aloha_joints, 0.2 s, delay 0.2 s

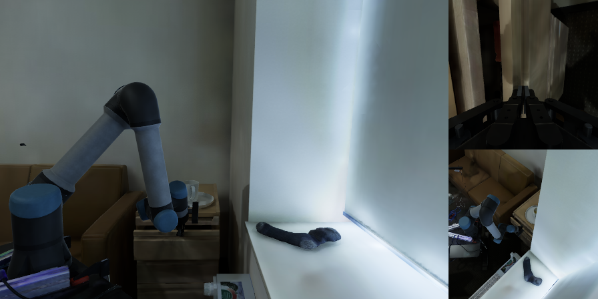R joints -204 -48 128 -186 -61 29, 562 28 134, 40 34 -85, -64 -56 -53, 1. Camera -278 -852 670, 79 61 -13, 61 -79 2
[-3.555, -0.833, 2.241, -3.245, -1.071, 0.511, 0.02]

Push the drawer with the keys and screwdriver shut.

[-3.513, -0.815, 2.199, -3.239, -1.082, 0.555, 0.00]
